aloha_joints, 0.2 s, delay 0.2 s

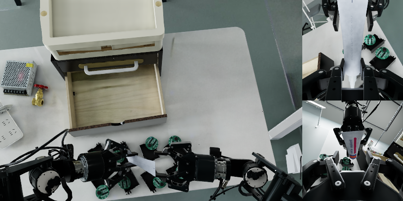R joints 24 -33 25 74 24 47 -25, 294 -53 177, 19 98 -10, 91 -14 40, 62. L joints -64 31 12 -92 -34 -10 8, 317 13 150, 14 -81 -58, -90 14 -41, 29. Camera 193 -29 1048, 32 -3 -95, -10 -100 0
[-1.117, 0.550, 0.209, -1.607, -0.596, -0.179, 0.145, 0.33, 0.427, -0.583, 0.434, 1.286, 0.424, 0.827, -0.428, 0.70]

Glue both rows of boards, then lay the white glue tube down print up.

[-1.117, 0.550, 0.208, -1.607, -0.595, -0.180, 0.145, 0.20, 0.448, -0.494, 0.434, 1.265, 0.378, 0.766, -0.394, 0.70]
